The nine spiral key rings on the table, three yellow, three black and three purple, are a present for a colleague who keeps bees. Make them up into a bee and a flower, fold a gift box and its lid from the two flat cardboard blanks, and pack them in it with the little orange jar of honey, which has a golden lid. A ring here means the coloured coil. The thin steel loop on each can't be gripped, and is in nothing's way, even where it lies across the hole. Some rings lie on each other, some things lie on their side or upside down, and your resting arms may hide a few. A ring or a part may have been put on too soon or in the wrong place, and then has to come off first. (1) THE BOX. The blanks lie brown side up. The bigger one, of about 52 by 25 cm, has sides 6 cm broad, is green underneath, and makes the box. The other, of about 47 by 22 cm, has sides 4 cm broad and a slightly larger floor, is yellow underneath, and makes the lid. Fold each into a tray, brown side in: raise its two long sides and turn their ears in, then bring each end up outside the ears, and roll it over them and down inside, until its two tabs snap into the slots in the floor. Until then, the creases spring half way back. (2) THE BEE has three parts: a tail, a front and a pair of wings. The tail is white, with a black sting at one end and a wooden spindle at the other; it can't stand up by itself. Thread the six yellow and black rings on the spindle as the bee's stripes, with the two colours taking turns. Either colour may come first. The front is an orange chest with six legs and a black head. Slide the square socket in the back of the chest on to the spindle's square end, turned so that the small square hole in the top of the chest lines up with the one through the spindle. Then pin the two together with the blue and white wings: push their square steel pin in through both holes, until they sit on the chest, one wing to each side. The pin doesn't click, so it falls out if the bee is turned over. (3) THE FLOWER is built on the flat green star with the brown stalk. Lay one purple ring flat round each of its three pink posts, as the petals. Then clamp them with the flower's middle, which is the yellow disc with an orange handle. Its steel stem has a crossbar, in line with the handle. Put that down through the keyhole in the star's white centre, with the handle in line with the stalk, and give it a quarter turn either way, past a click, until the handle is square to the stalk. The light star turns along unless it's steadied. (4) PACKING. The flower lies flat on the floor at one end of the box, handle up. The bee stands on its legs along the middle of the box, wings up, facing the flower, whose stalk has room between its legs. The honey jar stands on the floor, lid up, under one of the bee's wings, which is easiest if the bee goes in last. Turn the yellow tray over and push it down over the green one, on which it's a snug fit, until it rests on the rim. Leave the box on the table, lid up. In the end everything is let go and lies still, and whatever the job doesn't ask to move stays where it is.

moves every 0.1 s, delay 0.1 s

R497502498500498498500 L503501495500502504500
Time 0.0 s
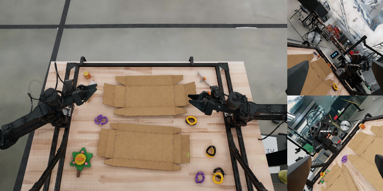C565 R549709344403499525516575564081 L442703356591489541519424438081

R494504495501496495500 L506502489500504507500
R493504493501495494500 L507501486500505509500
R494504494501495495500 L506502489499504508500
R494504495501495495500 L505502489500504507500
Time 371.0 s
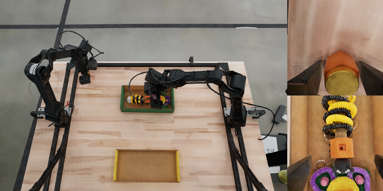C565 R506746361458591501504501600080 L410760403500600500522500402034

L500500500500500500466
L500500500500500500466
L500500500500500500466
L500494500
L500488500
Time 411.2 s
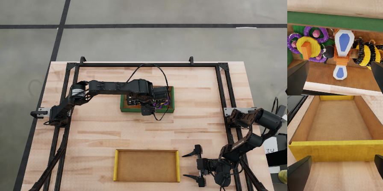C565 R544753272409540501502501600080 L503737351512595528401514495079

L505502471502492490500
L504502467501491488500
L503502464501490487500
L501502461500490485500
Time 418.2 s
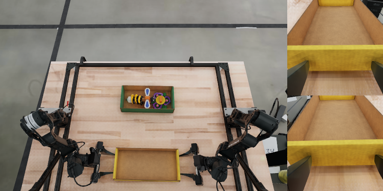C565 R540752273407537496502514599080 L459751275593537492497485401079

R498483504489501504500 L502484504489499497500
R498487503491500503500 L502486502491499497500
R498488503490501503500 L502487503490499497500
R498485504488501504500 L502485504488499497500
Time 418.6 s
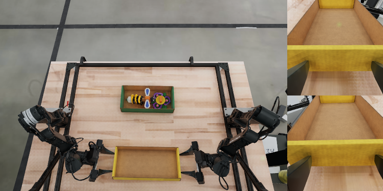C565 R540747274406532492501526596080 L459746276594532488497473404079

R499488503491501503500 L502489503491499498500
R498488503491501503500 L502488502491499498500
R498485503489502503500 L502485503489499497500
R498488503491502503500 L502489504491499497500
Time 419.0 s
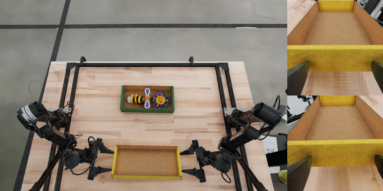C565 R540742275404528490501540592080 L460742277595528485497460408079

R498489503490501503500 L502489503491499497500
R498486505489501503500 L502486504489498497500
R498489503491502502500 L502488503491498498500
R498488503490502503500 L502488503490498498500
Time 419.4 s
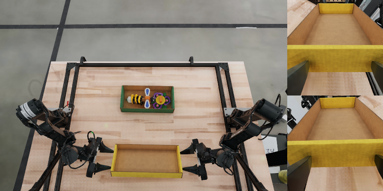C565 R540738276404524488502552586080 L460738278596523483497448415079

R498485504487502504500 L502486505488498497500
R499483506485503505500 L502484506485497496500
R499483506484503505500 L502483506484497496500
R498483506485503504500 L502483506485497497500
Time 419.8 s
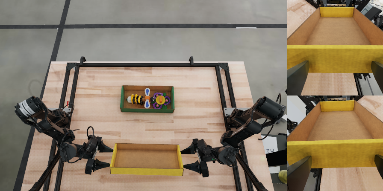C565 R540733278402516487501566575080 L460733280597517482498434425079

R498484507485503503500 L502484506485497497500
R498485507485504504500 L502484506485496497500
R498485508484505504500 L502485507484496497500
R499486508484505504500 L502486508484496497500
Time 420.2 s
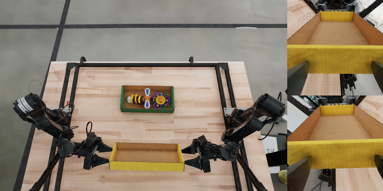C565 R540727280401510489501580561080 L460727282598510484498420440079

R499486508484504504500 L502486508484495497500
R499487509484505503500 L502485508484495497500
R498486508484505503500 L502485508484495497500
R498488509484506504500 L502488510484494498500
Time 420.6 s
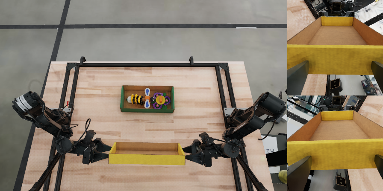C565 R540722283400504493501591542080 L460722285599504488499409458079

R498491511484507504500 L502491511484493498500
R499492513484508503500 L502492511484493498500
R498492513484508502500 L502492512484492498500
R499491512483507502500 L502492512484492498500
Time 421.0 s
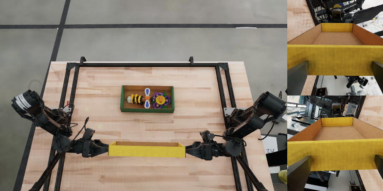C565 R540719287400500503501598522080 L460719289600500497499402478079

R499492512483508502500 L502492512484492499500
R499495514486508501500 L502494513485493499500
R499497515487507501500 L502496514487493500500
R499498515488507501500 L502498515488493500500
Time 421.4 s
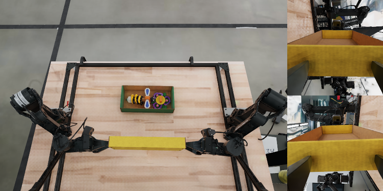C565 R540717292401500513500600501080 L460717294600500507500400499079

R499498514488507501500 L502497514488493500500
R498498514488507500500 L502498514488493501500
R498497514487507500500 L502497514488493501500
R499499515488506500500 L503498514489494501500
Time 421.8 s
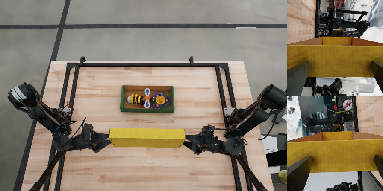C565 R540717298403503523499599485080 L461717300598503517500401515079

R499500515490505500500 L503500514490495501500
R498500514491504500500 L503499514491496500500
R498500514491504499500 L502500514491496501500
R498499514490504499500 L502500514490496501500
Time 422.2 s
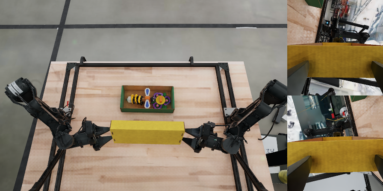C565 R540717305405507530499597474080 L461717306597507524501403526079

R498499513490504500500 L503499513490496501500
R498500513490503500500 L502500512491497501500
R498500514491503500500 L503499513491497501500
R498501514490503499500 L503500512491498501500
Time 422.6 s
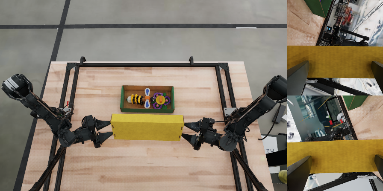C565 R540718311407512534499593463080 L461718312595513529501407538079

R498500508494501500500 L503499507494499500500
R498499507494501500500 L503499507493499500500
R498499510492501500500 L502499510492499501500
R498500513490503500500 L503500512491498501500
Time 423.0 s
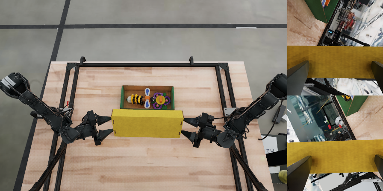C565 R541719315408517536499589455080 L461719317593517531501411546079

R498500507493501500500 L503499506494499500500
R498499507493501500500 L503499506494500500500
R498500510492501500500 L503499509492500500500
R498501513490502500500 L503501512490499501500
